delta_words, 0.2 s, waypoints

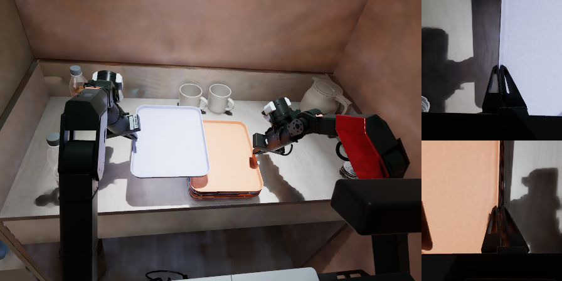R 240 629 592, -30 89 34, 95 28 10, 2. L -149 600 574, 22 89 40, 95 -29 14, 1. Camera 719, 10 71 70, 99 -14 0

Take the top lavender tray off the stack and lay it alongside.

R right 0 tipaway 0 close 2 L left 63 down 11 away 13 cw 1 tipright 1 close 1
